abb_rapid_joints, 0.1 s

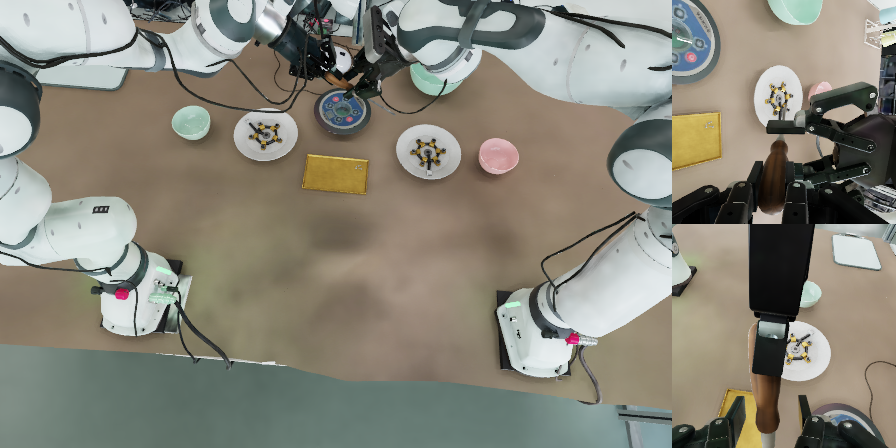R joints 39 11 4 -112 53 142 -95, 457 15 322, -1 69 -72, 98 14 11, 49. L joints 17 1 -56 -121 -54 139 -3, 449 49 358, 2 -71 -71, 1 -71 71, 22. Camera -230 -12 1044, 40 3 -92, 9 -100 1
T_ROB_R: MoveAbsJ [38.5,10.8,4.4,-112.0,53.4,141.7,-94.8], vmax, fine, tool0;
T_ROB_R: g_MoveTo 48.7;
T_ROB_L: MoveAbsJ [16.6,0.7,-56.2,-121.0,-54.5,139.4,-2.6], vmax, fine, tool0;
T_ROB_L: g_MoveTo 21.6;

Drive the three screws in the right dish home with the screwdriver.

T_ROB_R: MoveAbsJ [38.4,10.2,4.6,-112.5,53.4,141.5,-94.8], vmax, fine, tool0;
T_ROB_R: g_MoveTo 48.5;
T_ROB_L: g_MoveTo 0.0;
